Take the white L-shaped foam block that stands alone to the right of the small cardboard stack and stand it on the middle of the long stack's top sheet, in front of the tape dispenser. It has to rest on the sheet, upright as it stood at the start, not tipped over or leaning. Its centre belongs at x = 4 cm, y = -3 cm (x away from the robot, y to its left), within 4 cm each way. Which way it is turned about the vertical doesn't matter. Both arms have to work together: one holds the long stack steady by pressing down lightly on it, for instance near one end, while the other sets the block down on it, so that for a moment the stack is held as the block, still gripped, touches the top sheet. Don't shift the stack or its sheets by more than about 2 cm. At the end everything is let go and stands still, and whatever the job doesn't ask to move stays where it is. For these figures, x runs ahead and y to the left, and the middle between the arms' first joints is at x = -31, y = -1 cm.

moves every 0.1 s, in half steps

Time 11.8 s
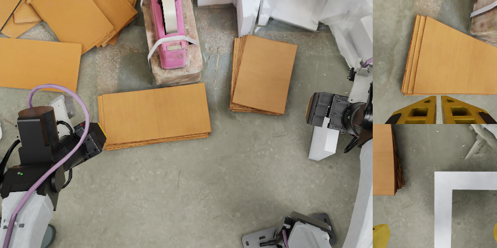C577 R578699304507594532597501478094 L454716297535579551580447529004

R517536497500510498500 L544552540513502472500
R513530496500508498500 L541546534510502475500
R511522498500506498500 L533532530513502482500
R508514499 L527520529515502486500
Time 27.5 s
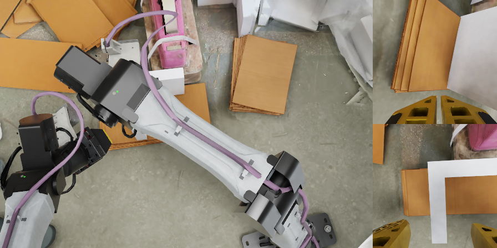C577 R474690311497594534599500511055 L456721294546575548572437530003

R503494496 L488448524520500501500
R501492496 L489446527522500502500
R501492496 L489444529522500500500
R501490496 L489444529522500500500
R501490496 L489446529522500502500
R501490496 L489446529522500502500
R500490498 L487446528522500502500
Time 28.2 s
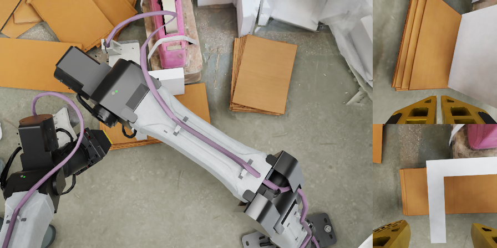C577 R475690311497594533599499510055 L456721293546575547572437531003

R500490498 L489446529522500502500
R500492498 L489446529522500502500
R502496498 L487446528522500502500
R500496498 L489446529522500502500
R500496498 L489446529522500502500
R500496498 L489446529522500502500
R500496498 L487446528522500502500
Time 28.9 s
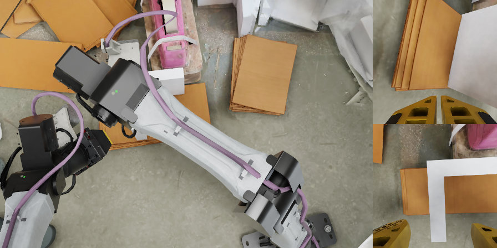C577 R474689311497594534599499510055 L456721294546575548572437530003

R500496498 L487446528522500502500
R500496498 L489450527520500501500
L492460521516502501500
L493464519516502501500
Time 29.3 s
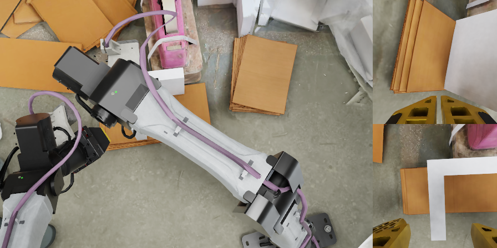C577 R474689310497594534599499511055 L456719295545574550572437529003

L493464519516502501500
L493464519514500500500
L493464519514500500500
L493464519514500500500
L493464519514500500500
L493464519514500500500
L493464519514500500500
